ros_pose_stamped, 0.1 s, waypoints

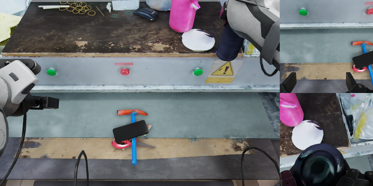R 584 -301 514, 50 -6 -86, -13 -99 0, 72. L 350 304 395, 47 -2 -88, -2 -100 2, 88. Camera -2 7 933, 59 0 -80, 0 -100 0
right_pose: {position: {x: 0.5838, y: -0.3010, z: 0.5137}, orientation: {x: 0.963, y: -0.063, z: 0.261, w: 0.015}}
right_gripper: {position: 0.0724}
left_pose: {position: {x: 0.3500, y: 0.3042, z: 0.3954}, orientation: {x: 0.969, y: -0.005, z: 0.245, w: 0.011}}
left_gripper: {position: 0.0884}

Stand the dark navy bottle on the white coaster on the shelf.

right_pose: {position: {x: 0.6512, y: -0.2721, z: 0.5511}, orientation: {x: 0.964, y: -0.038, z: 0.263, w: 0.010}}
right_gripper: {position: 0.0321}
